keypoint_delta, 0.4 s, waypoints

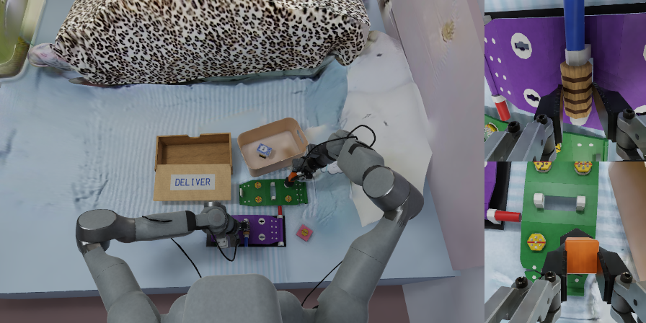R 195 1280 495, -42 91 -2, -8 -1 100, 24. L 1 1354 301, 37 92 15, -93 38 0, 26. Camera 1418, -1 91 40, 100 1 0

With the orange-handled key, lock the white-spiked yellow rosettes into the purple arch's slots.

R428483361500500525506502478 L500500500524490500476510500
